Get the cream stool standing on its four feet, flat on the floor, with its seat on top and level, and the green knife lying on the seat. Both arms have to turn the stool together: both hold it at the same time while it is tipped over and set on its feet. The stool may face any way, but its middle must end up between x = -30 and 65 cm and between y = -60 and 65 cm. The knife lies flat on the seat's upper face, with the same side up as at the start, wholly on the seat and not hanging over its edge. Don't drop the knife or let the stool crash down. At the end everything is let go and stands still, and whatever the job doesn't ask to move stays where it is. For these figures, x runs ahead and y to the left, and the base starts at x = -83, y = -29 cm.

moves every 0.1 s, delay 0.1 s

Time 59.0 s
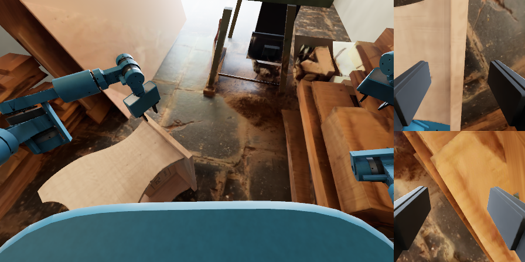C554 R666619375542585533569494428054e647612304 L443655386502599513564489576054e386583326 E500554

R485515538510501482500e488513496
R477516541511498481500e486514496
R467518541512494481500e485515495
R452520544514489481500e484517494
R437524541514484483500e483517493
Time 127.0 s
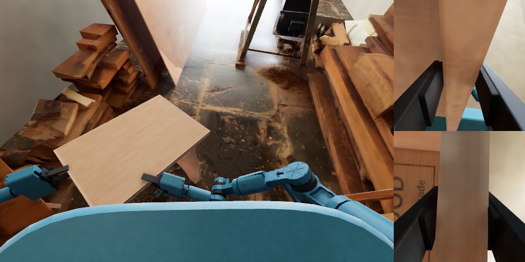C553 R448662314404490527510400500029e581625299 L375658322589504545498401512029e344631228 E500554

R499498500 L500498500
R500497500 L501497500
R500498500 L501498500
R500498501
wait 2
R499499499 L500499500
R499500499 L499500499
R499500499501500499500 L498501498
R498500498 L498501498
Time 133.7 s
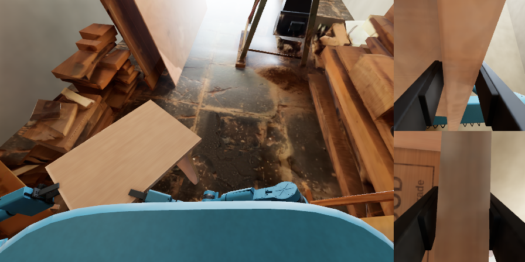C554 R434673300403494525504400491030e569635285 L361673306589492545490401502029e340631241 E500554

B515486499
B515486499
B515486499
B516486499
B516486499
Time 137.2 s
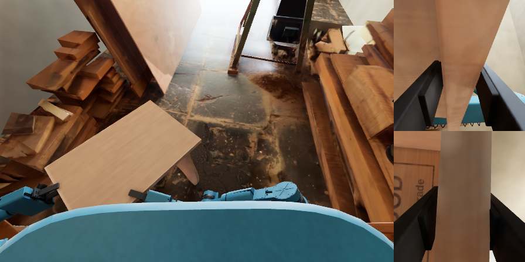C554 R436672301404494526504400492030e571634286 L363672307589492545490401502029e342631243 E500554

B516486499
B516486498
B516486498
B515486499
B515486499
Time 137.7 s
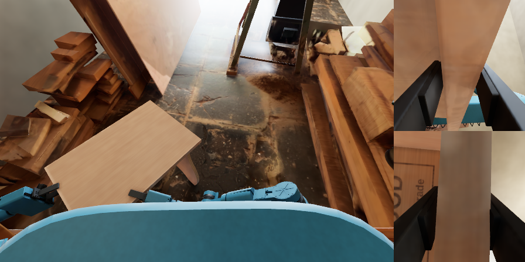C554 R433671297403494525504400492030e568633283 L360672304589492545490401502029e339630239 E500554

B515486498
B515486498
B516486499
B516486499
B516486498
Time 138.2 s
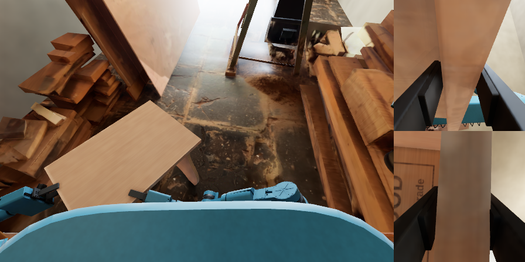C554 R434672301404494526504400492030e569634286 L361672308589492544490401502029e340631243 E500554

B515485498
B515485499
B515485499
B515486498
B516486498
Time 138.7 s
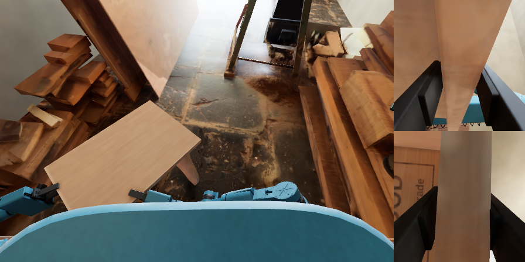C554 R433674299403494525504400492030e568636285 L361675305589492545490401502029e340633240 E500554

B516486499
B516486499
B516486498
B515486499
B515486499
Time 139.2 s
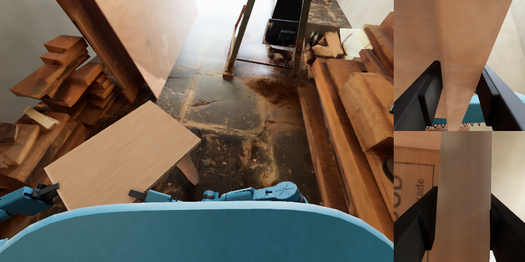C554 R438671299404494527504400492030e573633283 L366671306590492544490401502029e344629242 E500554

B515486498
B515486498
B515486499
B515486499
B516486498
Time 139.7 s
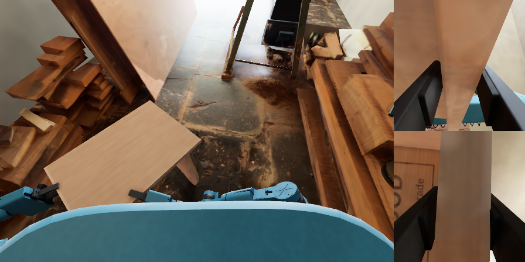C553 R434675304404494526504400492030e569637289 L362675311589492544490401502029e340633247 E500554

B516486499
B516486499
B516486498
B515486498
B515486499
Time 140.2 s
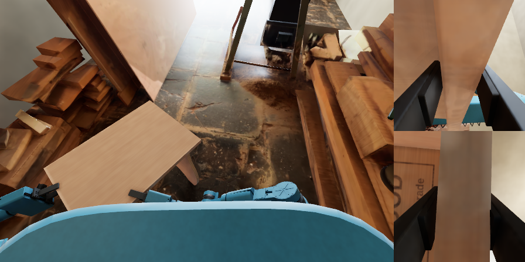C554 R436672303403494525504400492030e571634290 L364672309589492545490401502029e343630244 E500554

B515486499
B515486498
B516486498
B516486499
B516486499
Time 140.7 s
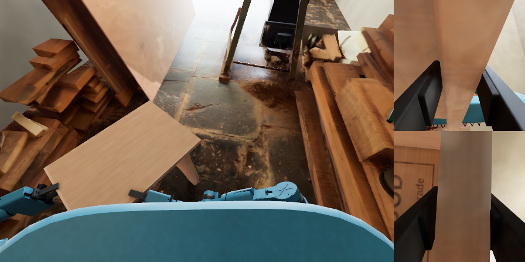C555 R432674297404494527504400492030e567636281 L360674304590492544490401502029e338632239 E500554

B516486498
B515486498
B515486499
B515486499
B515486498
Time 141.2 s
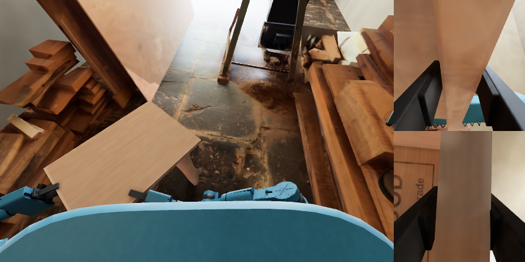C554 R434673301403494525504400492030e570635286 L362673307589492545490401502029e341631242 E500554

B512489498
B508492499
B505496499
hold
hold
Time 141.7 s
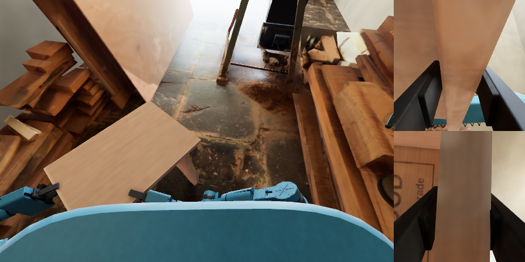C554 R432669303404494527504400492030e567631287 L360669310590492544490401502029e337627246 E500554

hold
R500500500500500500525 L500500501500500499525
R500500500500500500525 L500500501500500499525
R500501500499500500514 L500500501501500500515
hold
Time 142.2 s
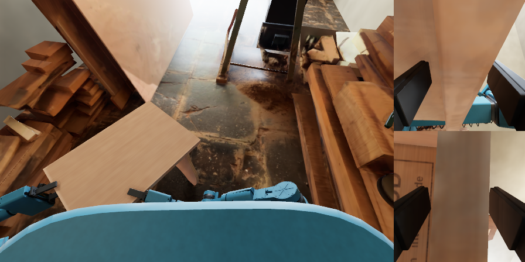C554 R432668303404494527504400491054e567630287 L359669311589491544489401503053e337627247 E500554

hold
hold
hold
hold
hold
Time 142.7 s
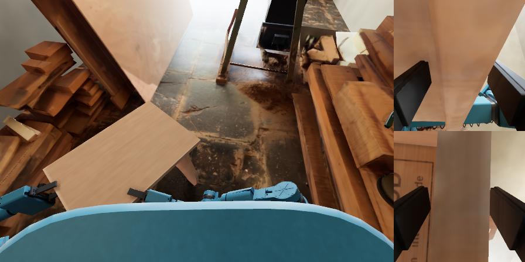C554 R435675302403494525504400491054e571638288 L362676308588490546489401501054e341634244 E500554

hold
R506499497 L496500496
R512500494 L492500492
R517501494 L490500490
R518501493 L489499489
R526497491 L487493485e494496488
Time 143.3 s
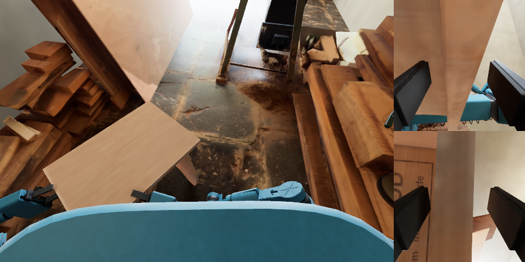C554 R440675300403493525504400491054e577639289 L360676304588490546488401501054e340632244 E500554

R535494489 L486488480
R544480497 L493472474
R549466504 L501455473
R544464519499504501500 L505455474
R541469535498508502500 L504463476
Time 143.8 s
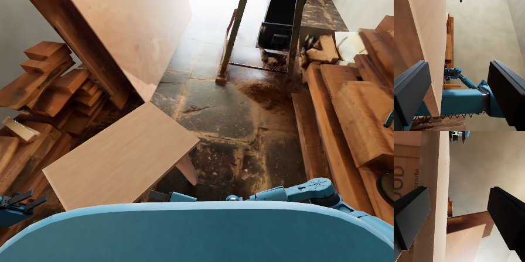C554 R460664298404493526505400492054e600640292 L356661294589490546488401501054e340632223 E500554

R534475548497511503500 L502474484
R529483558497513504500 L501486490
R528483562497515505500 L501493495
R528483562497515504500 L500498498
R529483560496515504500
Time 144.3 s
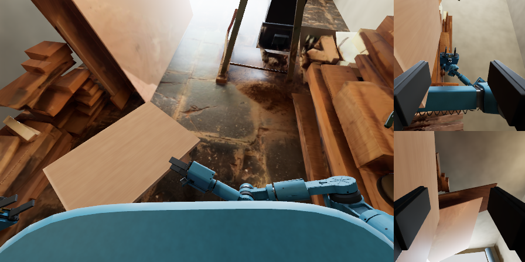C554 R477652327413489548510401496054e614637293 L357651288589491545489401501054e341629209 E500554

R531483560496515505500
R536484557497515505500
R540485554497514505500
R542485549497514505500
R546484550497515505500
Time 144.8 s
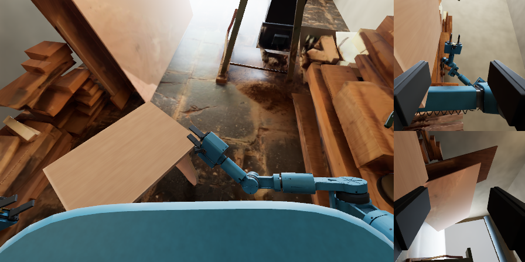C554 R495643358431486571518402499054e620636293 L357651288589491545489401501054e341629209 E500554

R547485549497514505500
R547485547497514505500
R549485545497515506500
R551486544497515506500
R553487538497514505500
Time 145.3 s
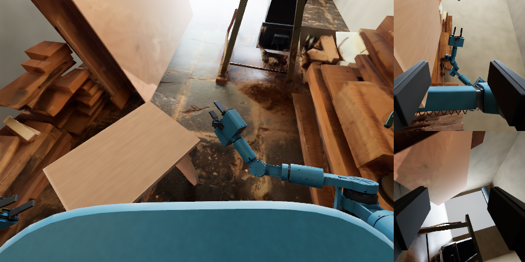C554 R520635384455486588529404499054e625635292 L357651288589491545489401501054e341629209 E500554

R558487535497514506500
R561488532497514507500
R562488531497515506500
R562489530497515506500
R561488529498514507500
